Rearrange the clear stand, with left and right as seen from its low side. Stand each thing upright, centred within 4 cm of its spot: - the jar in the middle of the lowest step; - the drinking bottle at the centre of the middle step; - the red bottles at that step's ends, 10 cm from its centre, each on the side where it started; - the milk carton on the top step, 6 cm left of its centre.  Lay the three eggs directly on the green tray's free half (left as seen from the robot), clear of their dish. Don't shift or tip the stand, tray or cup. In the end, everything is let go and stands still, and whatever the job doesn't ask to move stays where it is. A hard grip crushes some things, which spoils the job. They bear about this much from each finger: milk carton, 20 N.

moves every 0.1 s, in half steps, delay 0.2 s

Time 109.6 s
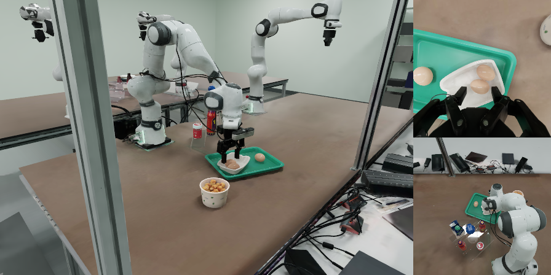C521 R528650549500600500420500440065e453502598

R501510497
R500506496
R500506496498498501460
R500506496498498501460
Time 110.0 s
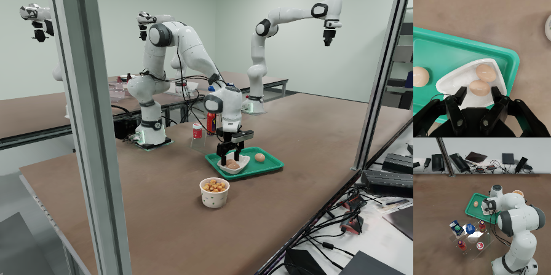C521 R528652549500600500420501440065e455504596

R500506496501498502460
R499506498501500502460
R499506498501500502460
R499506498501500502460
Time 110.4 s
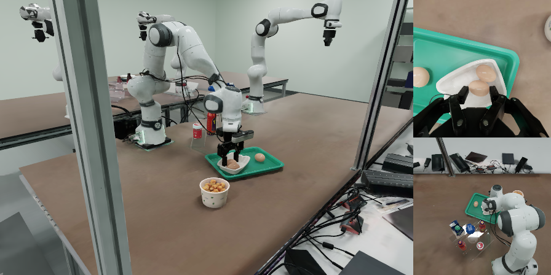C521 R528652549501600500420501440055e455504596

R499506498
R499506498
R499506498
R499506498
R499506498
R499506498
R499506498
R499506498
R499506498
R499506498
R499506498
R499506498
R497496499
R494486502
R494462502
R494438502
R507418502
R520406503
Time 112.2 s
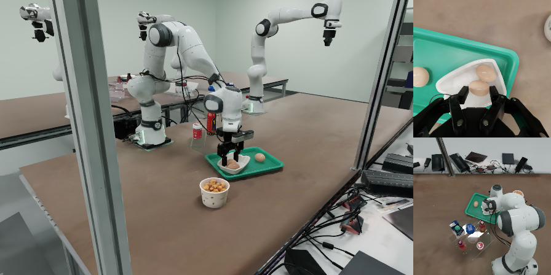C521 R528652549500600500420500440055e454503597

R555412505
R587426510
R633446514
R666466515
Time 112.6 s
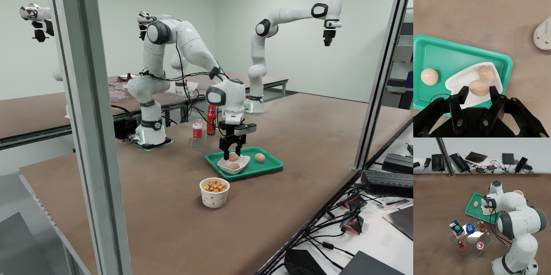C521 R531642548499600499420499440055e453501599

R680490512
R682512507
R656532500
R631544496
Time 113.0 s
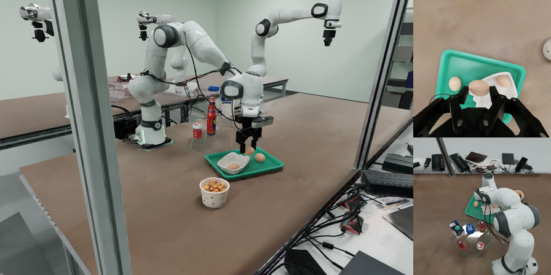C521 R552636551500600499420500440055e460506599

R593550493
R567550492
R542542493
R528532494
